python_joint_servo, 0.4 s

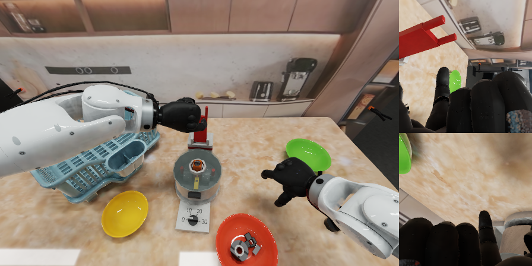R joints -81 -20 51 -116 -55 8 20, 413 -248 120, -2 13 -99, -98 -19 -1, 70, tips -30 -111 192, -23 -190 192, -10 -141 106, 3 -138 95, 18 -131 88. L joints 19 -47 -7 -88 113 -12 28, 567 28 283, 69 -5 -72, 4 -99 11, 62, tips -24 117 187, -19 194 186, -14 141 92, 4 140 85, 17 139 82. Camera 170 -9 615, 70 1 -71, 1 -100 0
right.servo_j([-1.418, -0.345, 0.884, -2.017, -0.964, 0.145, 0.344])
right.gripper.move(0.070)
right.move_thumb(-0.030, -0.111, 0.192)
right.move_index(-0.023, -0.190, 0.192)
right.move_middle(-0.010, -0.141, 0.106)
right.move_ring(0.003, -0.138, 0.095)
right.move_little(0.018, -0.131, 0.088)
left.servo_j([0.327, -0.827, -0.127, -1.544, 1.973, -0.204, 0.487])
left.gripper.move(0.062)
left.move_thumb(-0.024, 0.117, 0.187)
left.move_index(-0.019, 0.194, 0.186)
left.move_middle(-0.014, 0.141, 0.092)
left.move_ring(0.004, 0.140, 0.085)
left.move_little(0.017, 0.139, 0.082)

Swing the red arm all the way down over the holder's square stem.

right.servo_j([-1.528, -0.207, 0.907, -1.966, -0.861, 0.155, 0.147])
right.gripper.move(0.072)
right.move_index(-0.023, -0.189, 0.192)
left.servo_j([0.273, -0.917, -0.098, -1.445, 2.076, -0.173, 0.546])
left.gripper.move(0.066)
left.move_thumb(-0.023, 0.118, 0.187)
left.move_index(-0.018, 0.193, 0.186)
